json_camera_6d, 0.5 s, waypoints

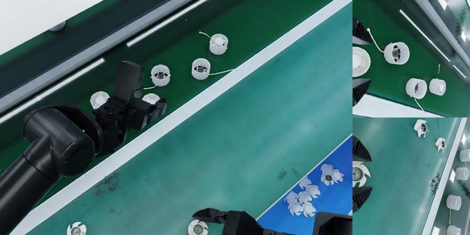R 43 244 713, -73 6 68, 33 -85 42, 39. L -64 -53 835, 33 -33 89, 90 39 -19, 56. Camera 768, 0 -45 -89
{"right": {"position": [0.043, 0.244, 0.713], "rotation": [-0.602, -0.531, -0.596, 0.328, -0.845, 0.423], "gripper": 0.039}, "left": {"position": [-0.064, -0.053, 0.835], "rotation": [0.281, -0.862, -0.422, 0.902, 0.387, -0.190], "gripper": 0.056}}

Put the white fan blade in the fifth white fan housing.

{"right": {"position": [0.041, 0.123, 0.654], "rotation": [-0.233, -0.561, -0.795, 0.211, -0.827, 0.521], "gripper": 0.032}, "left": {"position": [-0.075, -0.066, 0.762], "rotation": [-0.216, -0.899, -0.380, 0.787, 0.071, -0.613], "gripper": 0.061}}
